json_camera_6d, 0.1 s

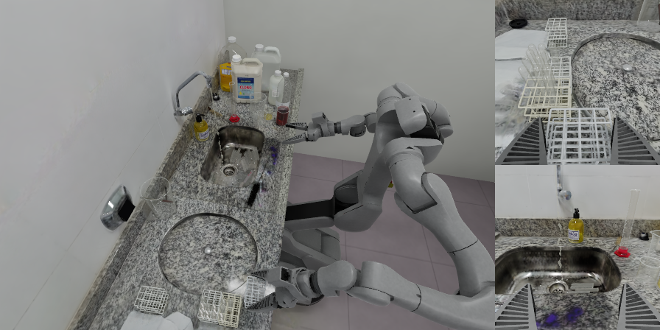R 193 -158 1305, -91 6 41, 23 -75 62, 119. L 17 414 844, -70 39 60, 15 -74 66, 96. Camera 1153, 0 -66 -75
{"right": {"position": [0.193, -0.158, 1.305], "rotation": [-0.348, -0.661, -0.665, 0.230, -0.747, 0.623], "gripper": 0.119}, "left": {"position": [0.017, 0.414, 0.844], "rotation": [-0.698, -0.548, -0.462, 0.148, -0.741, 0.655], "gripper": 0.096}}

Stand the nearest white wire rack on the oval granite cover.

{"right": {"position": [0.193, -0.158, 1.305], "rotation": [-0.348, -0.661, -0.665, 0.230, -0.747, 0.623], "gripper": 0.119}, "left": {"position": [0.020, 0.404, 0.854], "rotation": [-0.699, -0.546, -0.462, 0.151, -0.744, 0.651], "gripper": 0.092}}
